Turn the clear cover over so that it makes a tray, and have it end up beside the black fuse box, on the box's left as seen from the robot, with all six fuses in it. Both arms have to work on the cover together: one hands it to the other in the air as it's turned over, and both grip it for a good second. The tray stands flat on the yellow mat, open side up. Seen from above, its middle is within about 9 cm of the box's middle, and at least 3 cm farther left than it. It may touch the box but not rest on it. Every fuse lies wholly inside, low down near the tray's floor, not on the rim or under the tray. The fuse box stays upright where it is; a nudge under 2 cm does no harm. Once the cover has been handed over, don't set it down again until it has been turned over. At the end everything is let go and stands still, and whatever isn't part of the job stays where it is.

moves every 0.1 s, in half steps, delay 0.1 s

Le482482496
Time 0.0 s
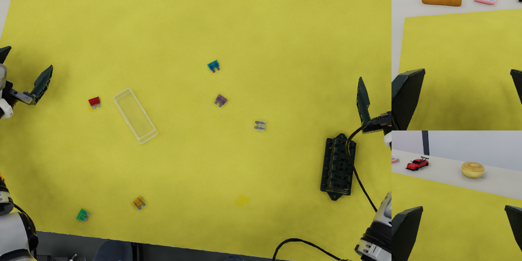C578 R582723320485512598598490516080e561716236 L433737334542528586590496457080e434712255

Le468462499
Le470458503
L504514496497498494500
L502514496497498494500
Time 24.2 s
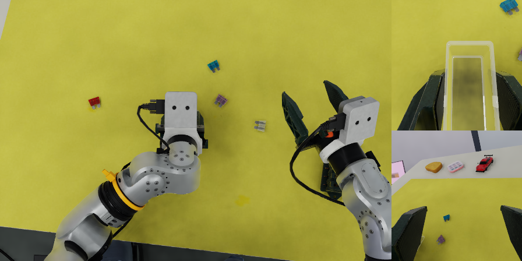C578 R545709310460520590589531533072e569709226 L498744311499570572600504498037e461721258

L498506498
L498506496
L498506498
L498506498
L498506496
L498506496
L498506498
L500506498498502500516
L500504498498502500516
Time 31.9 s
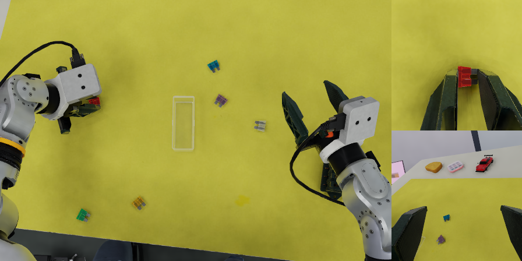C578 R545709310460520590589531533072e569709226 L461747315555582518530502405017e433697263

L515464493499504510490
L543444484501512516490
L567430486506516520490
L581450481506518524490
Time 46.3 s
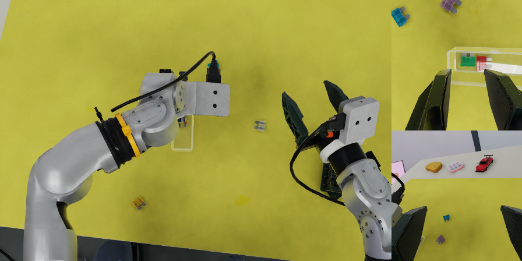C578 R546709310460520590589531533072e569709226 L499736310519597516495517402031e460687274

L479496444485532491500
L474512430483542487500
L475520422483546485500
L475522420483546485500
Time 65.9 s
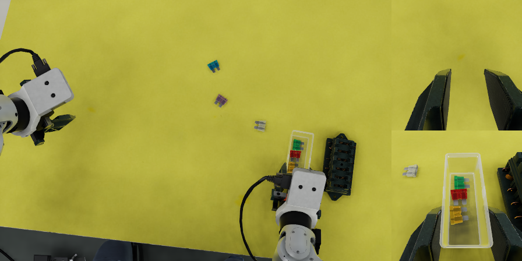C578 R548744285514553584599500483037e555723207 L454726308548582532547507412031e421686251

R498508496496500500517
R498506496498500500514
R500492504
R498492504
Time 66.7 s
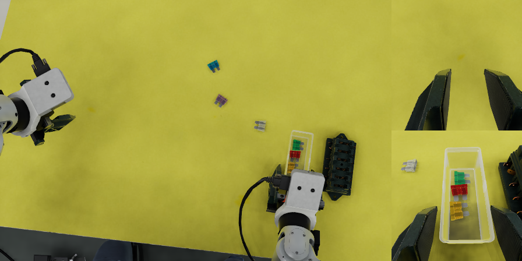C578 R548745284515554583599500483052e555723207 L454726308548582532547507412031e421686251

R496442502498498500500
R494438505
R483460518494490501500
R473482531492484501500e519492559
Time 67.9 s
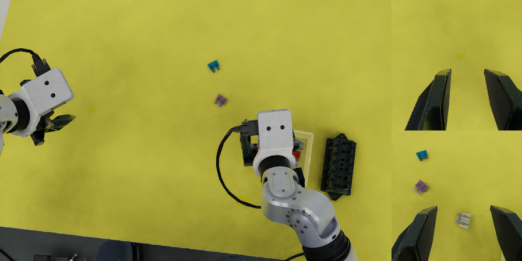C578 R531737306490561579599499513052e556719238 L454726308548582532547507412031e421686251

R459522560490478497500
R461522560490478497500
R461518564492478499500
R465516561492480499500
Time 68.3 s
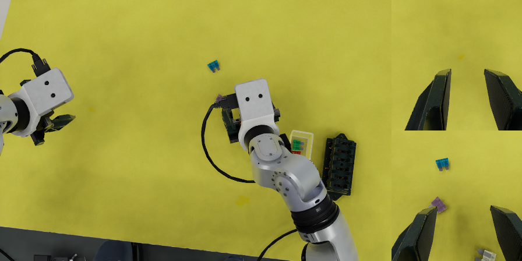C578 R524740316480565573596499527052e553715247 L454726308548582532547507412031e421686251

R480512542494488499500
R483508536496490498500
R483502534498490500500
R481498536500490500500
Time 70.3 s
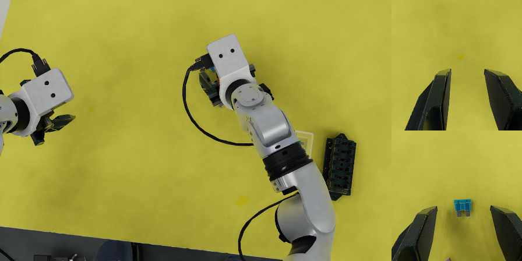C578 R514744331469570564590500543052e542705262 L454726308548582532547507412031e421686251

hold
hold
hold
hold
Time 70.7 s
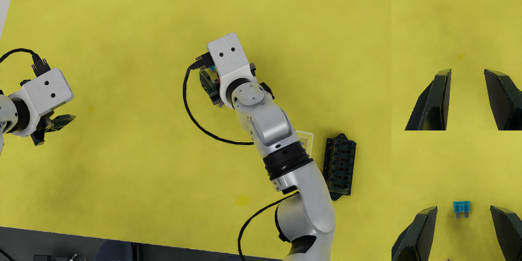C578 R514744331469570565590500543052e542704262 L454726308548582532547507412031e421686251

R498508500500496500484
R498514500500496500484
R498520500500496498490
R496522500500496498500
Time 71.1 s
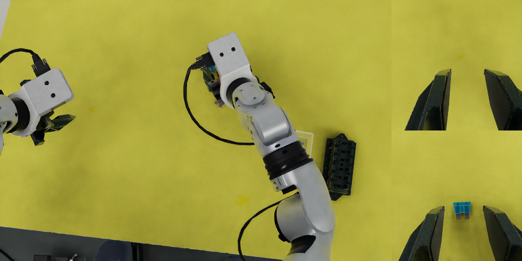C578 R514744331467569564590501544037e542705262 L454726308548582532547507412031e421686251

R498524498500494498500
R500522500
R502518498
R502516496
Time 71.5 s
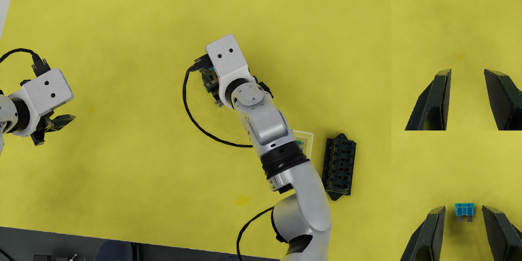C578 R513747332466569564589501546036e541705262 L454726308548582532547507412031e421686251

R502510496
R502510496
R502510496
R502510496
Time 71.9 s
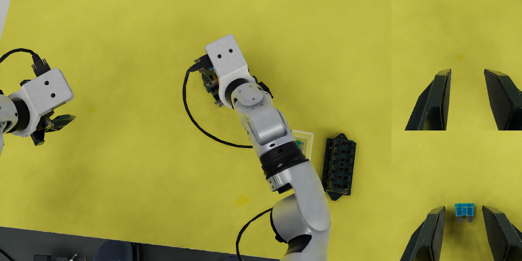C578 R513747332466569564588501547036e541705262 L454726308548582532547507412031e421686251

R502508496
R502506496
R502506496
R502506496
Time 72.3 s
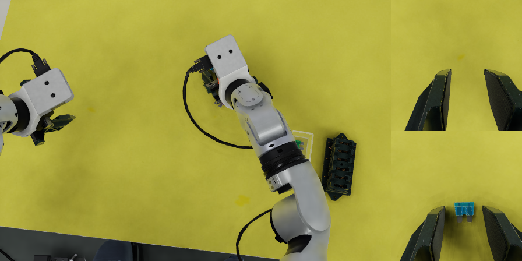C578 R513748332466569564588500547036e541705262 L454726308548582532547507412031e421686251

R502506496
R502504498
R502504498
R502504498
R502504498
R500504498
R500504498
R500504498498500500464
R500504498498500500464
R498504496496498500479
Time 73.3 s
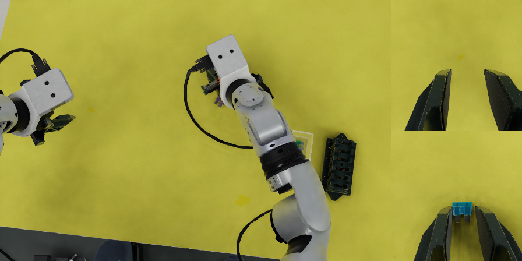C578 R514748332466568565589500546020e541705262 L454726308548582532547507412031e421686251

R496502496498498500484
R496504496498498500484
R496502496498498500484
R503482488496492496490
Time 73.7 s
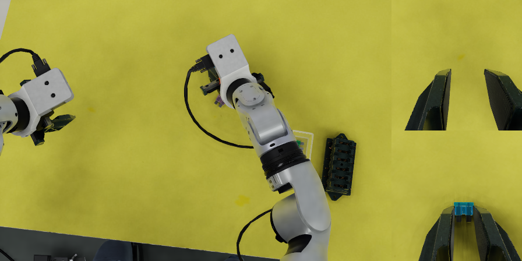C578 R514748332466569564588500547017e541705262 L454726308548582532547507412031e421686251

R510460479491484491490
R525444464489474485490
R528430457491466485490
R531444447490462483490
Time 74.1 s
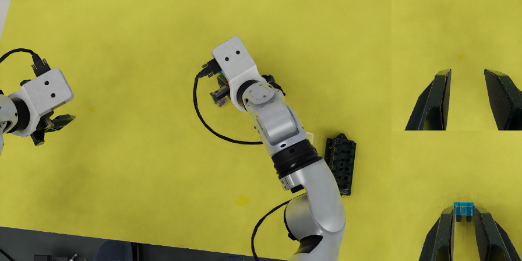C578 R519744327466577555583497555017e546701262 L454726308548582532547507412031e421686251

R533462441488460481490
R535476439486460481490
R541478440488460481490
R545482442490460479490
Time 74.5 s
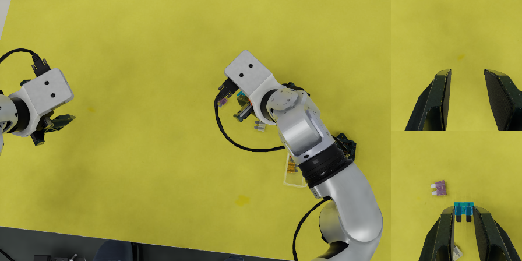C578 R526739315465586537568496573017e556694259 L454726308548582532547507412031e421686251

R545482444490458481490
R543482446490458481490
R545482446490458481490
R542484450492462481490
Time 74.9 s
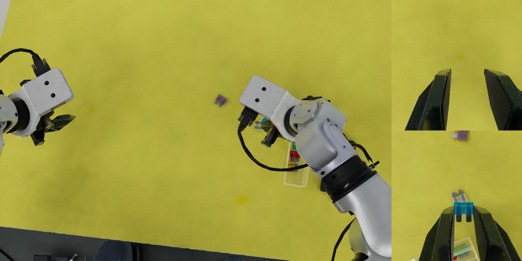C578 R535738303469593520549497587017e562687254 L454726308548582532547507412031e421686251

R536484459495466484490
R529486467497472486490
R517486486501480492490
R511486493503484494490
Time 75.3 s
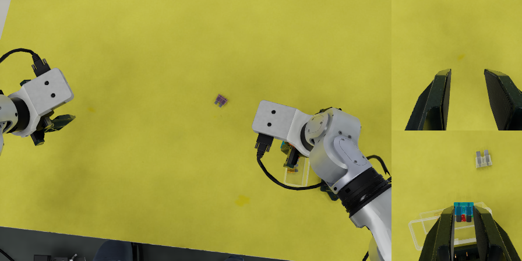C578 R542738294477597507531501595017e566683249 L454726308548582532547507412031e421686251

R512484495504486496490
R514484495504486496490
R512484497504488496490
R510486499504488498490
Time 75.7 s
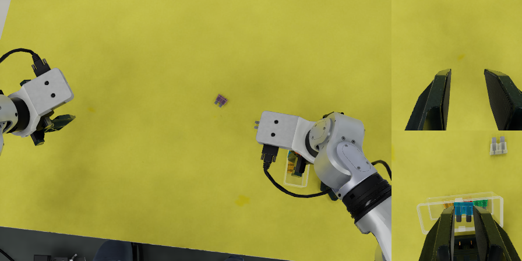C578 R544737291479598503525503597017e567682248 L454726308548582532547507412031e421686251

R510486501506490497490
R508486501506490497490
R508486501504490496490
R505486506506492497490
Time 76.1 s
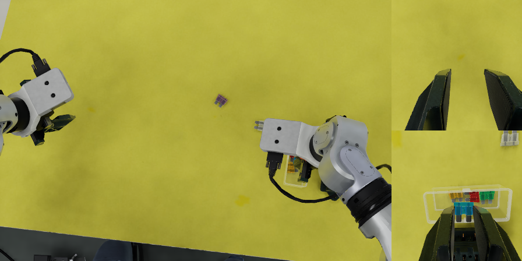C578 R546737288481598500521504598017e568681246 L454726308548582532547507412031e421686251

R503488510506494499490
R499488512508498501490
R499488514508498501490
R499488514508498501490
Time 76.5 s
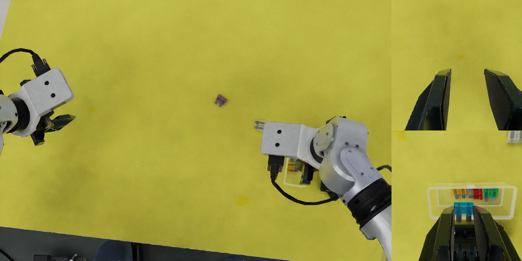C578 R546737288483598499518505598017e568681246 L454726308548582532547507412031e421686251

R499488514508498501490
R499488512506500501490
R499492510
R499496506
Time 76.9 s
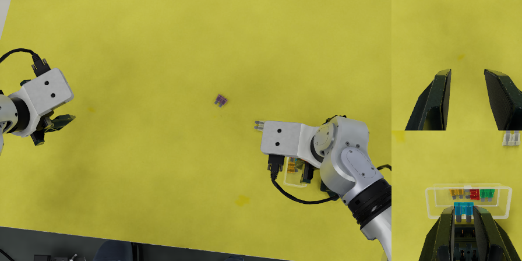C578 R546736289482598501517503598017e568680246 L454726308548582532547507412031e421686251

hold
hold
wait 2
R498510502
R497520506
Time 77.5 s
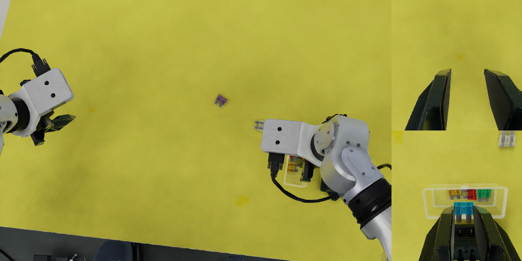C578 R546736289482598502518502598017e568681246 L454726308548582532547507412031e421686251

R498528504
R500530500
R504526496
R504524496
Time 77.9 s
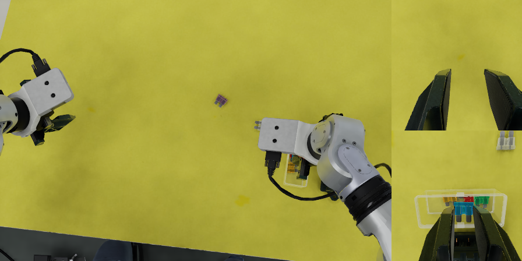C578 R545739290481598502518501598017e568682247 L454726308548582532547507412031e421686251

R504524496
R502524496
R501522494
R503516494
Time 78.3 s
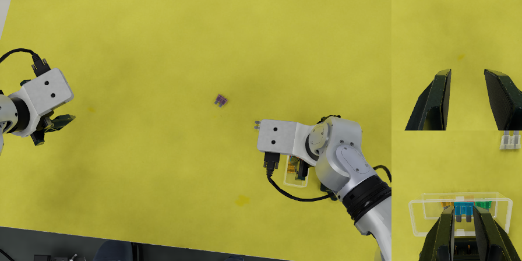C578 R545742291481598503518501598017e567684248 L454726308548582532547507412031e421686251

R503510494
R503508494
R503508494
R503508494
R501506494
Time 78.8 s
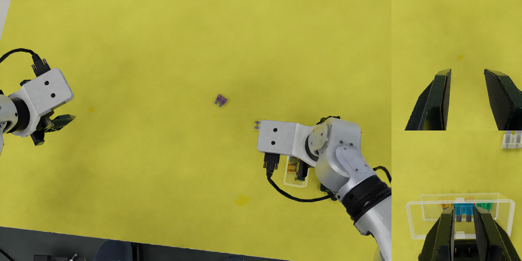C578 R545743291481598503518501598017e567684248 L454726308548582532547507412031e421686251

R502504496
R500504498
R500502498
hold
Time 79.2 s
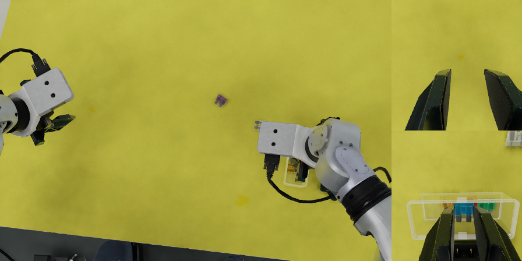C578 R546744290482598502518502598017e568684248 L454726308548582532547507412031e421686251

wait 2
R502482500500500500515
R502464500500500500515
R496448504502500502512
R487446509502502504500
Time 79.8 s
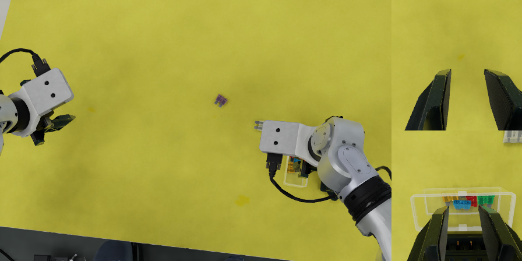C578 R546741290482598501518502598029e568683248 L454726308548582532547507412031e421686251

R470464523505510510500
R457484534507516515500
R440502546510522523500
R437510554510528525500
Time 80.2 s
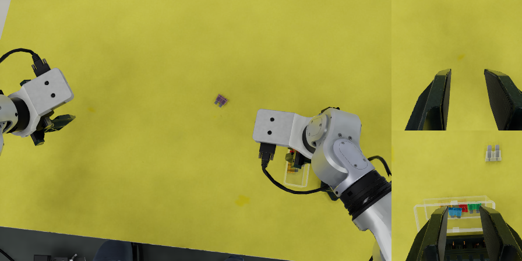C578 R542736294478597505523500597030e566682250 L454726308548582532547507412031e421686251

R451508540508522519500
R452506542508522519500
R448508547510524521500
R451506540508520519500
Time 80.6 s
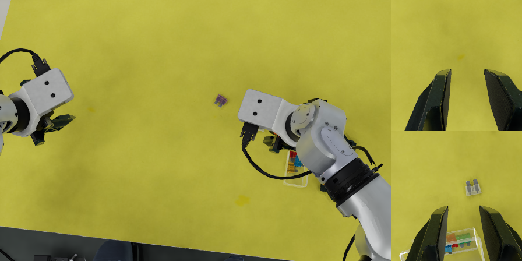C578 R533739301469594514536498593030e562687254 L454726308548582532547507412031e421686251

R456504542508522519500
R456504542508522519500
R449506541508520521500
R468498527507512513500
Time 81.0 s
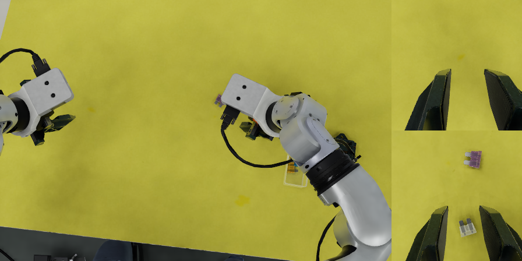C578 R525742308462590522547499588030e558692258 L454726308548582532547507412031e421686251

R474496522505510512500
R474498520505510510500
R470500521503510512500
R478498518503508510500
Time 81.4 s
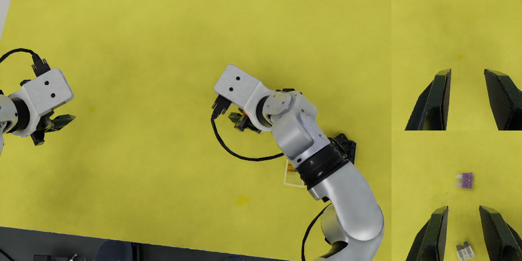C578 R521743312459587527554499584030e555694259 L454726308548582532547507412031e421686251

R479496516503506510500
R479496514505504510500
R477496512505504510500
R479496512503504508500
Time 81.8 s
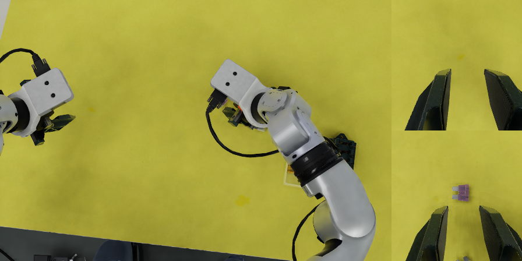C578 R519744314457585530557500582030e553696260 L454726308548582532547507412031e421686251

R479496510503504508500
R485494507503502506500
R488492505
R490492501
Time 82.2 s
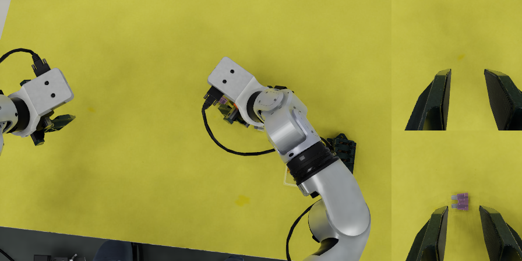C578 R517744316456584533560500580030e551697261 L454726308548582532547507412031e421686251

R490492501
R490492501
R488492501
R490494501
R492494501
R496494500
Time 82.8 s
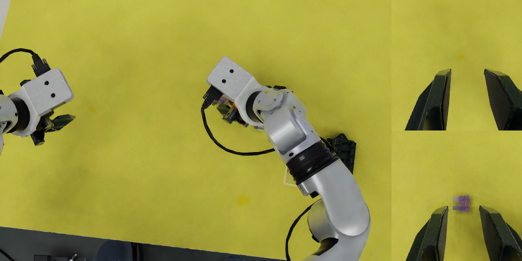C578 R517744316455583532559501580030e551697261 L454726308548582532547507412031e421686251

R498496500
hold
hold
hold
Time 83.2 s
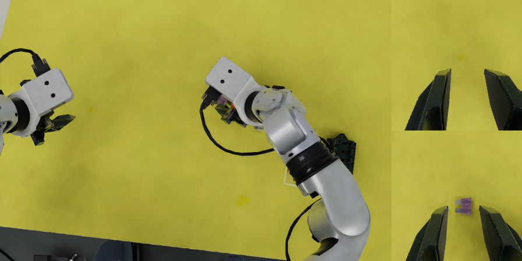C578 R516743316455583533559501581030e551697261 L454726308548582532547507412031e421686251

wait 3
R498508500500500500505
R496516500500500500505
R494520503
R496524500
R498526498
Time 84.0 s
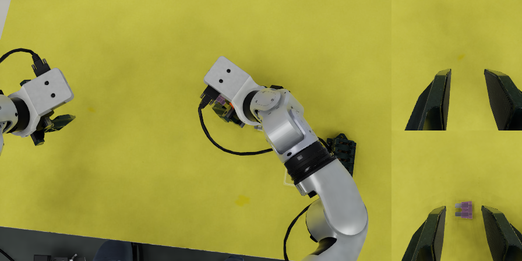C578 R515744316453582533559501581035e551698261 L454726308548582532547507412031e421686251

R500528496
R502524498
R502518498
R504514498
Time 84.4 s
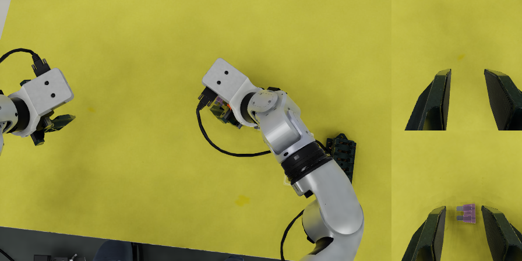C578 R514747316453582533559501581035e550699261 L454726308548582532547507412031e421686251

R504512496
R502512496
R502512496
R504512496
R504508496
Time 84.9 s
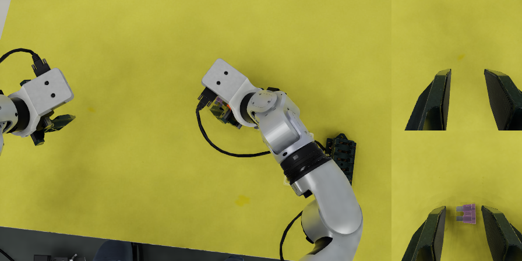C578 R514747316454582533559501581035e550699261 L454726308548582532547507412031e421686251

R502506496
R502506496
R502506496
R502504496
R502504496
R502504496498500498466
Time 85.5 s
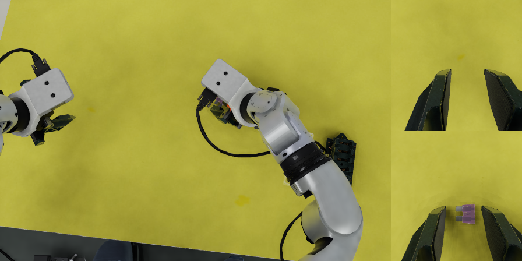C578 R514748316454582533559500581035e550699261 L454726308548582532547507412031e421686251

R502504498498500500466
R502504498498500500479
R502504498498500500484
R502504498498500500484
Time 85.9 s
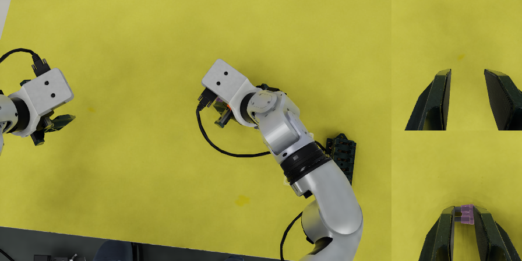C578 R514748316454582534559500581017e550699261 L454726308548582532547507412031e421686251

R502504498498500498484
R509482491495496494490
R517458486495492492490
R538440473493484485490
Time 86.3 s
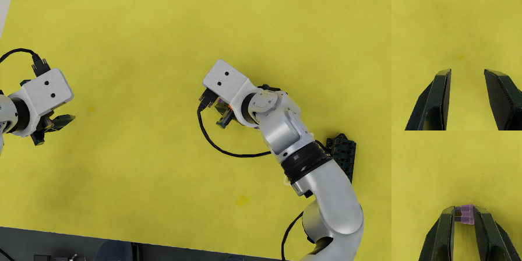C578 R516747315456584531558501581017e551698261 L454726308548582532547507412031e421686251

R547424468494476482490
R559444459492470479490
R560466456492470479490
R551480463494474482490
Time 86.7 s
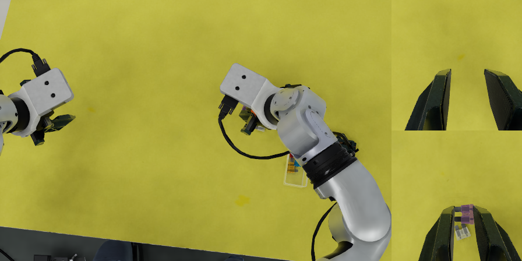C578 R526738309463591520548500588017e557689259 L454726308548582532547507412031e421686251

R551478465496474482490
R555478465494472482490
R555478469496474482490
R555480467496472482490
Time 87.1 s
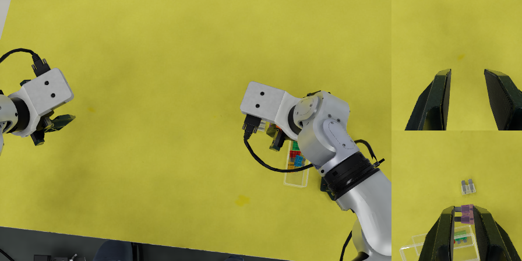C578 R537736301471595510535501594017e562684254 L454726308548582532547507412031e421686251

R555482467496472482490
R542484476499478486490
R525504488499484490490
R514518497501490494490
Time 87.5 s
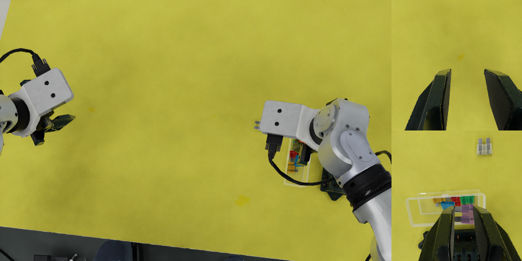C578 R545735295480598502522502598017e566682250 L454726308548582532547507412031e421686251

R510520501502492496490
R504518504
R501516508
R501514508
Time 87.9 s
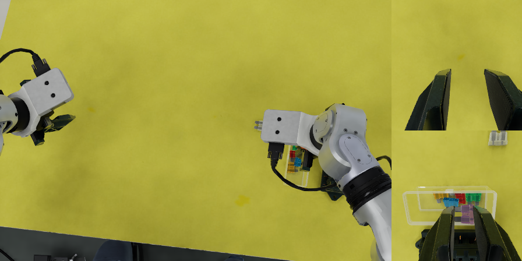C578 R547740293483598499518504598017e566683250 L454726308548582532547507412031e421686251

R499512510
R499510510
R499510510
R499508510
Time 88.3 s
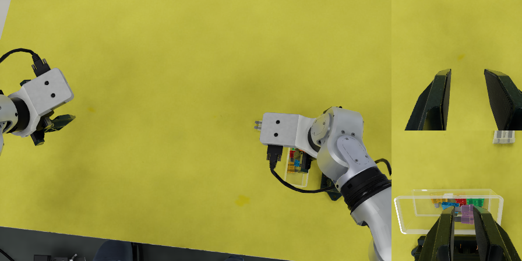C578 R547744293483598499517504598017e566685250 L454726308548582532547507412031e421686251

R499506510
R499500510
R501496510
R501494508
